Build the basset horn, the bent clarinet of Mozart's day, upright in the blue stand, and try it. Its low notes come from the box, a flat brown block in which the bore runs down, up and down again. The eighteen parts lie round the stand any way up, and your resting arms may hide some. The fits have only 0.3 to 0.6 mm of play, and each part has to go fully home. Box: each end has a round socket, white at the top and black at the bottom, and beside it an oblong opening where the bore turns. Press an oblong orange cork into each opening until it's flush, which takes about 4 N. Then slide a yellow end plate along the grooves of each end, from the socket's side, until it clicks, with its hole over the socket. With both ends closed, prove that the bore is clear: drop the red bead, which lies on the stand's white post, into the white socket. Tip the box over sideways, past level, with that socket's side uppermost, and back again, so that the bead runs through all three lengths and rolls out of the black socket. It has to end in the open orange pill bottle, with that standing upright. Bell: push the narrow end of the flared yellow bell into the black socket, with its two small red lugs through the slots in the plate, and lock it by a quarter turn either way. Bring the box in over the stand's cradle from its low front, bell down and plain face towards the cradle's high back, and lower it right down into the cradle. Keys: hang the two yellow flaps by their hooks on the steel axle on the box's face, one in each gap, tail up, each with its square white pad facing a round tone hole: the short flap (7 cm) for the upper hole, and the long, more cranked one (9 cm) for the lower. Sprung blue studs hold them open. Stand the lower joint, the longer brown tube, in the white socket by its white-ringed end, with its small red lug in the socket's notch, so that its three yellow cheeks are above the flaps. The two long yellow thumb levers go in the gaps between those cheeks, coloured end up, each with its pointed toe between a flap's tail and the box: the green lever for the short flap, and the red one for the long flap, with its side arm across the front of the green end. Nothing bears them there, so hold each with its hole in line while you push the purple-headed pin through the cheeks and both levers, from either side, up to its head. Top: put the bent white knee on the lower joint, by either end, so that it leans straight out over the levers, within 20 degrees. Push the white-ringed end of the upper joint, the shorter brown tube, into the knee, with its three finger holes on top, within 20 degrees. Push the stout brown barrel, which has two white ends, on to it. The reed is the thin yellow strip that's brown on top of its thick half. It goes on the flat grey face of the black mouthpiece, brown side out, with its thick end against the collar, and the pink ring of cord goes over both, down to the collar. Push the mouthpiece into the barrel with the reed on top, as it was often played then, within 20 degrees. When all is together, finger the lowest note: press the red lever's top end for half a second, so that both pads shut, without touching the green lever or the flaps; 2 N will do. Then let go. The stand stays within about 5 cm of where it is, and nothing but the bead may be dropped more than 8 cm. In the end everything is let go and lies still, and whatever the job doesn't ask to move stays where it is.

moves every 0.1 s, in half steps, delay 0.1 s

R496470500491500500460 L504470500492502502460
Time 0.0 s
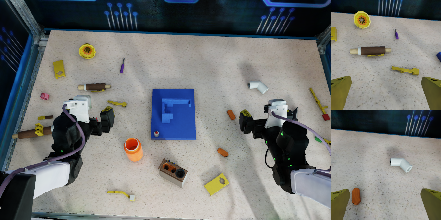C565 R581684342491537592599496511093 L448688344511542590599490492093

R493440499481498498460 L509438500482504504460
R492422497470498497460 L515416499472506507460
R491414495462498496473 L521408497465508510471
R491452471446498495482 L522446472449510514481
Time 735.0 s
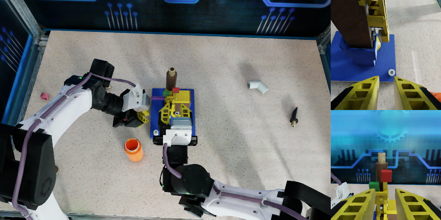C565 R512639323500484599600499500025 L492681331578563495500491400017

L503488501
L500492500
L500496500
hold
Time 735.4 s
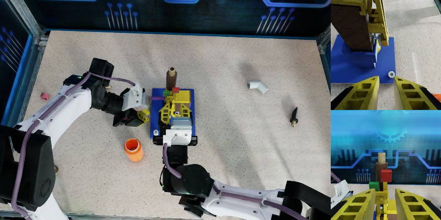C565 R512639323500484599600499500025 L493680331579562495500492400017

hold
hold
L491496500501500502483
L481490498501502502483
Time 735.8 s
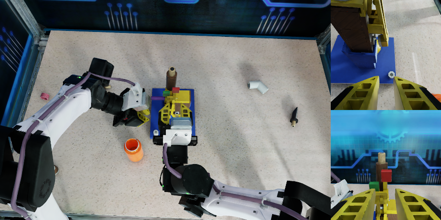C565 R512639323500484599600499500025 L493679331579562495499492400010

L483462502
L488436503
L498418501
L504412494
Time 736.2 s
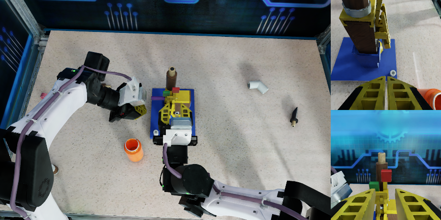C565 R512639323500484599600499500025 L491672333579562496499495400000

L502416490494502501500
L503422488490500503500
L506444486489502501500
L512468483487500502500
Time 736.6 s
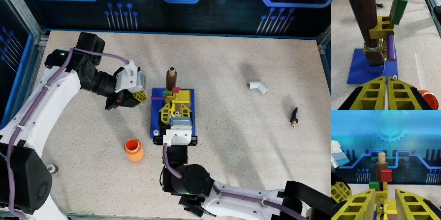C565 R512639323500484599600499500025 L491656335579561498499498400000

L514492482486500502500
L514502489488500503500
L514504491490500503500
L513506494492500502500
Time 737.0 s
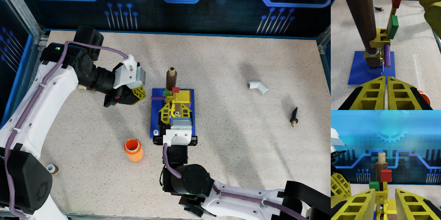C565 R512639323500484599600499500025 L492652334579561497499497400000

L509512496490498503500
L507512497490498503500
L507512497492498502500
L508512498492500502500
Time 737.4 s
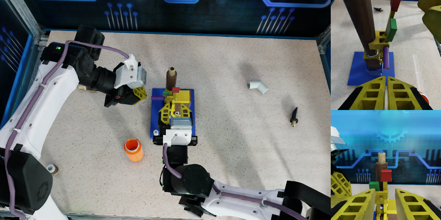C565 R512639323500484599600499500025 L492652333579561497499496400000

L508512498494500501500
L506510499
L503512501
L502512504
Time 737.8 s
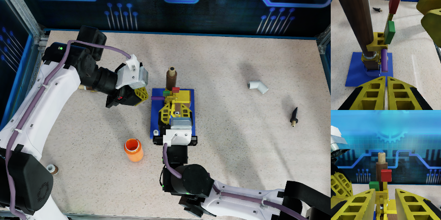C565 R512639323500484599600499500025 L493652333579561496499494400000

L499512503
L499510503
L499510503
L499508503
L499506503
